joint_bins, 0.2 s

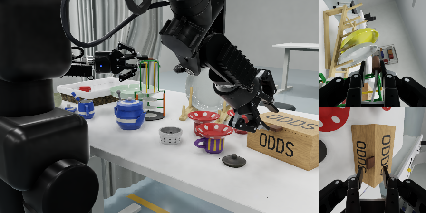R joints -12 -42 58 95 -23 -30 4, 325 -403 107, 76 -19 -62, 60 -14 79, 41. L joints -14 10 -58 -58 -98 11 30, 443 82 182, 77 -64 0, -14 -16 98, 27. Camera -315 -654 304, 73 64 -26, 66 -75 0

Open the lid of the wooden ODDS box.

136 133 126 118 126 132 126 124 135 133 127 121 128 128 129 77
